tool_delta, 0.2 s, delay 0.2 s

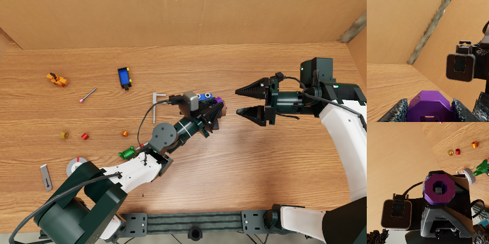R 156 500 254, -93 32 17, 22 87 -44, 59. L 97 531 265, 77 -14 62, 48 -50 -72, 28. Camera 785, 1 93 37, 100 -1 0

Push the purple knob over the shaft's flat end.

R500500500 L512511495497503501472
